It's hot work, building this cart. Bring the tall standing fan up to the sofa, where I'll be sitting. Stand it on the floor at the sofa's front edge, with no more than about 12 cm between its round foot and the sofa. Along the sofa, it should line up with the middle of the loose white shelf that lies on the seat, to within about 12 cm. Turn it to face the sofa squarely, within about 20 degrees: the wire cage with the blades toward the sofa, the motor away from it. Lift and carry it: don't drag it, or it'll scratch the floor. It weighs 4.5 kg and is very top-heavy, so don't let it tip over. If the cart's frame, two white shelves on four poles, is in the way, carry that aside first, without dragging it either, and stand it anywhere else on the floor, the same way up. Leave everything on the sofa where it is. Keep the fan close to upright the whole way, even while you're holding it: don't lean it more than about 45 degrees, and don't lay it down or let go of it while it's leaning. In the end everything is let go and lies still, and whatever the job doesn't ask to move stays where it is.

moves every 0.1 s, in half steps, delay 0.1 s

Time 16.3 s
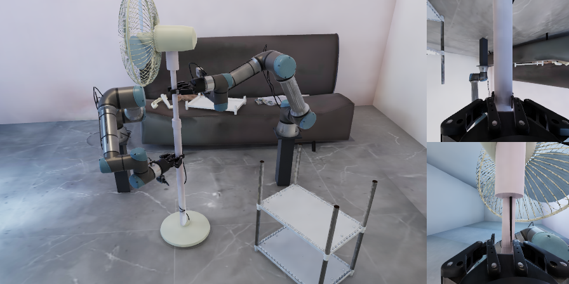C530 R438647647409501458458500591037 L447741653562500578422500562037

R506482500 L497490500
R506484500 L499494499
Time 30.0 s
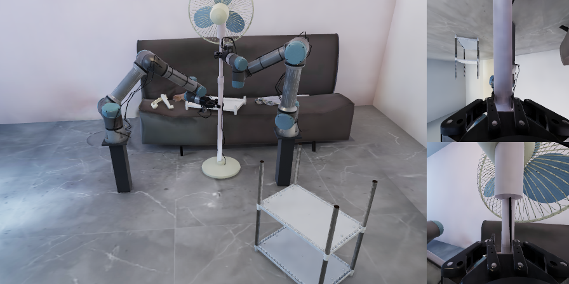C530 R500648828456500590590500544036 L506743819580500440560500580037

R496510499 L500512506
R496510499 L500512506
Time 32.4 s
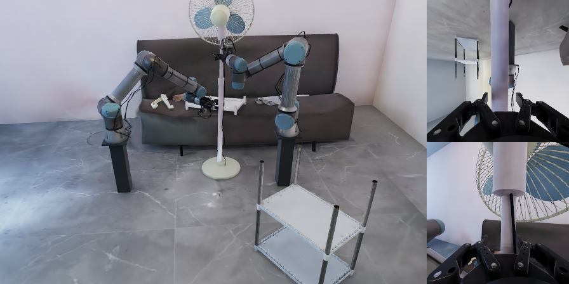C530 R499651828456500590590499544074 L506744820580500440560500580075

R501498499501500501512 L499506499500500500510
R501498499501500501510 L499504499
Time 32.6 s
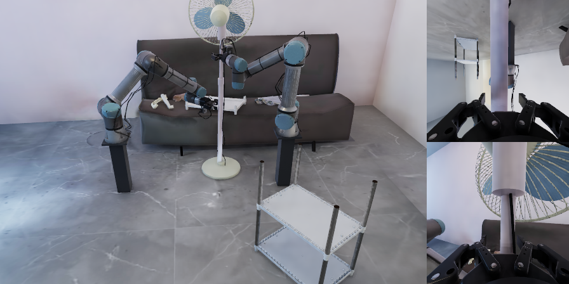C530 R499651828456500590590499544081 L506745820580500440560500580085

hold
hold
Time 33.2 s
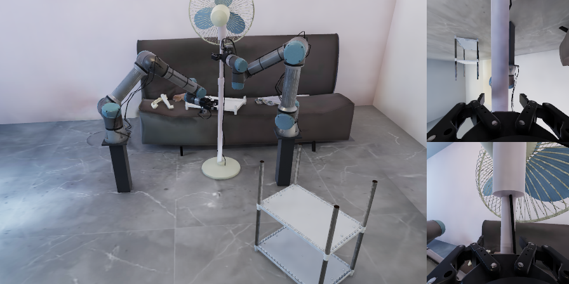C530 R499650828456499590590500544088 L506746820580500440560500580087

hold
hold
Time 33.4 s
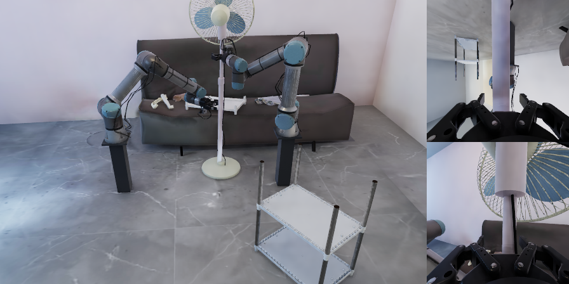C530 R499650828456500590590500544088 L506746820580500440560500580087

hold
hold
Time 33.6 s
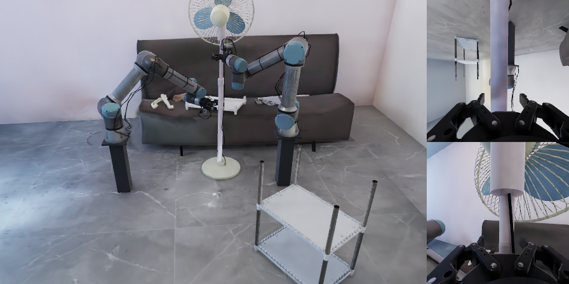C530 R499650828456500590590500544088 L506746820580500440560500580087

R505500491 L490498507
R509500481 L482498513
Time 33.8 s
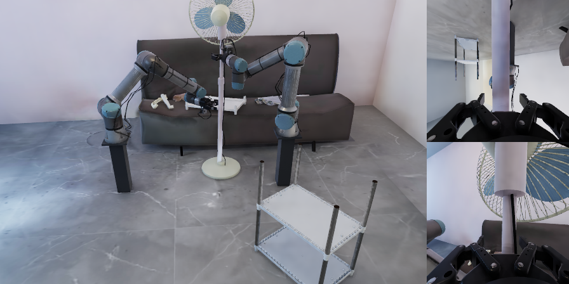C530 R499650828456500590590500544088 L506746820580500440560500580087

R524498454 L459498533
R537498428 L435498549
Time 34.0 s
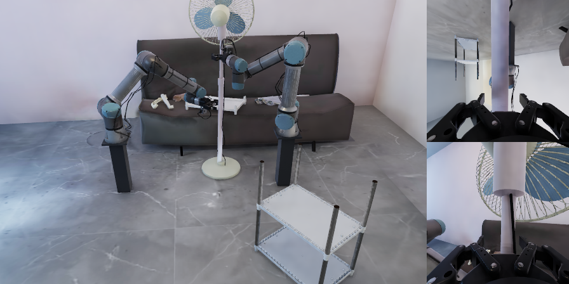C530 R500651827456500590590499544088 L505746821580500440560500580087

R548498408 L417500563
R553498396 L405500570
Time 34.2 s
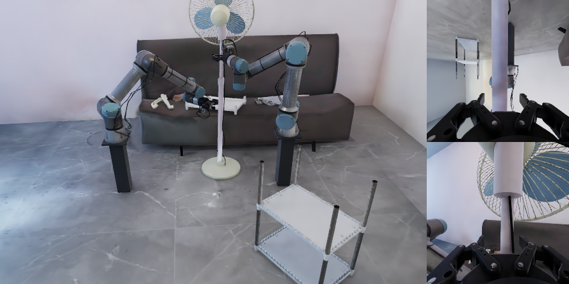C530 R501651823456500590590500544088 L502745823580500440560500580087

R548498408 L415500563
R540498422 L428500554
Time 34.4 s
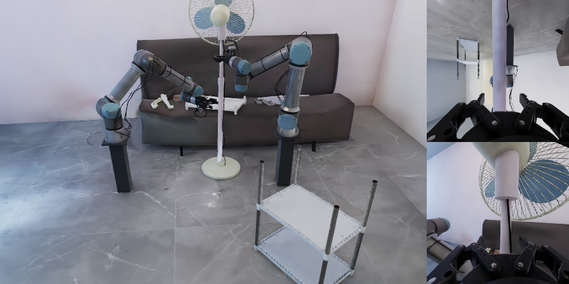C530 R504651817456500590590500544088 L497746827580500440560500580087

R526498448 L452498534
R517498467 L470498521
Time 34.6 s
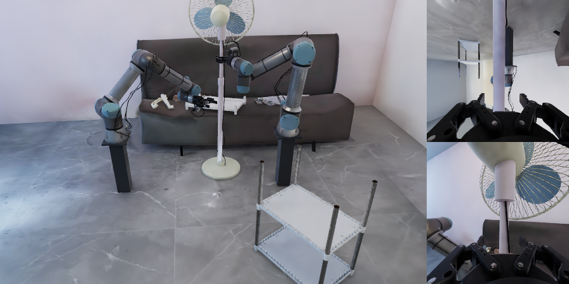C530 R507651812456500590590500544088 L492746831580500440560500580087

R511498483 L483498512
R505498491 L492500506
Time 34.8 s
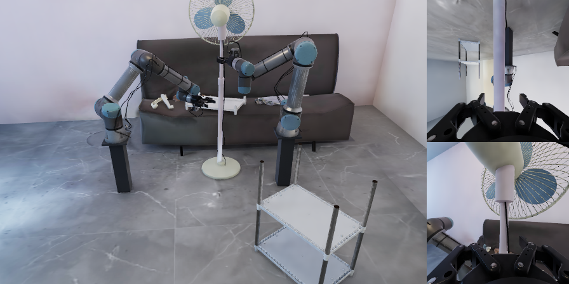C530 R508651810456500590590500544088 L490745832580500440560500580087

R503498497 L494500503
hold
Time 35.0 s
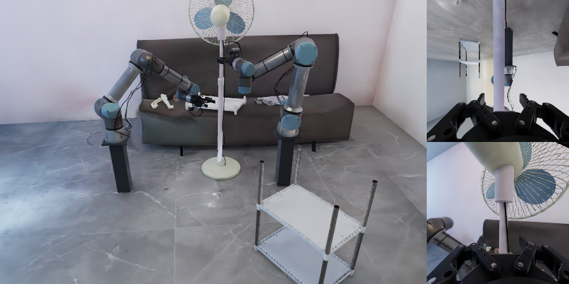C530 R508651809456500590590500544088 L489745833580500440560500580087

hold
hold
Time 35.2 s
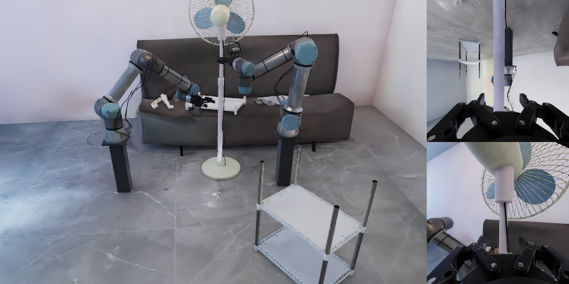C530 R508650809456500590590500544088 L489745833580500440560500580087

hold
hold
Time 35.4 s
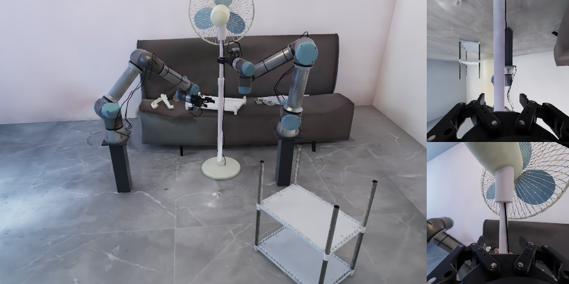C530 R508650809456500590590500544088 L489745833580500440560500580087

hold
hold
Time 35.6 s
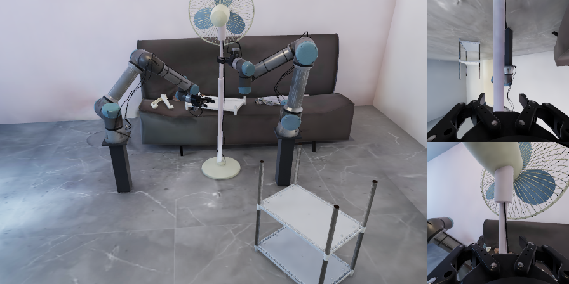C530 R509650809456500590590500544088 L489745833580500440560500580087

hold
hold
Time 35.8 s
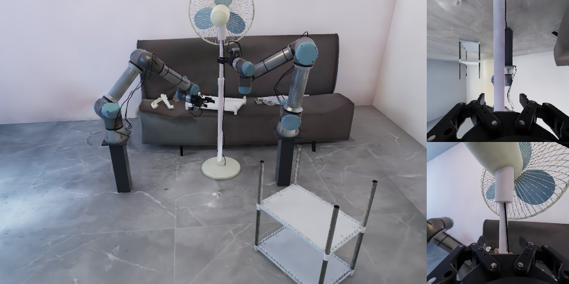C530 R509650809456500590590500544088 L489745833580500440560500580087

hold
hold
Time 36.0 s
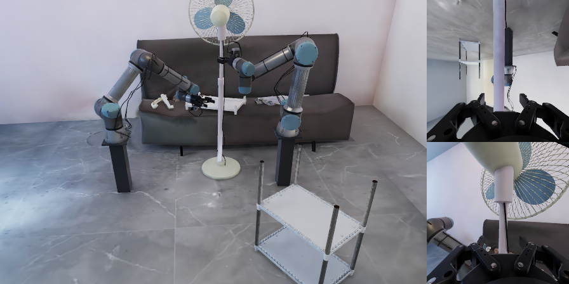C530 R509650809456500590590500544088 L489745833580500440560500580087

hold
hold
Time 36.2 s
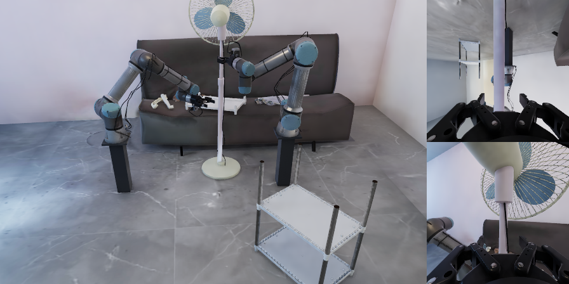C530 R509650809456500590590500544088 L489745833580500440560500580087

hold
hold
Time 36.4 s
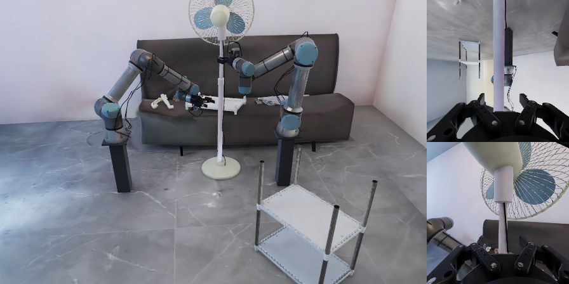C530 R509650809456500590590500544088 L489745833580500440560500580087

hold
hold
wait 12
done
